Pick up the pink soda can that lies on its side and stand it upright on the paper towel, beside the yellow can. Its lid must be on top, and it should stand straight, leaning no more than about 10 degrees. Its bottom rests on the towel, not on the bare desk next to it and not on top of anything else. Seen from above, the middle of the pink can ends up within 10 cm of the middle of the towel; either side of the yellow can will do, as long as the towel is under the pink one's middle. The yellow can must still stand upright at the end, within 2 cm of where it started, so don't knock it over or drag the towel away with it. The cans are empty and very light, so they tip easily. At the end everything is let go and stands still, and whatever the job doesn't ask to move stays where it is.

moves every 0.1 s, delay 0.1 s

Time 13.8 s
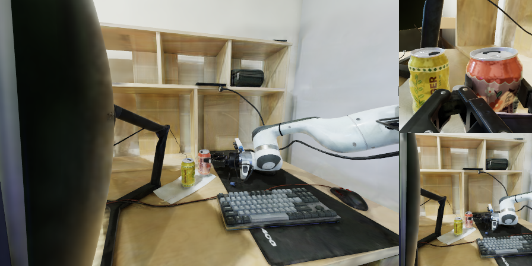C510 R507558411401500517517502598055e627501312

R478508477499492494490
R479508477499492494490
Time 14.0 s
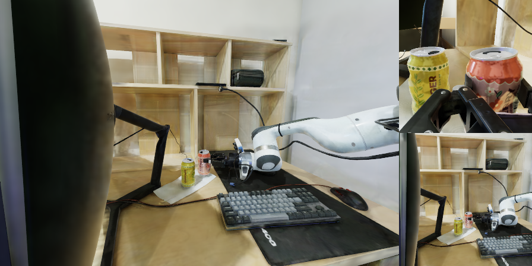C510 R506558411401500517517502599055e626501312

R482507480499493494490
R489503486500495494490
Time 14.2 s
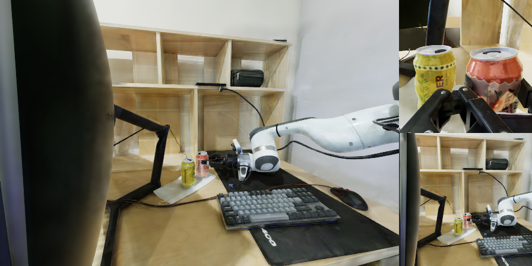C510 R504559409401501515515503599055e625500313

R497499493500497496490
R503497497
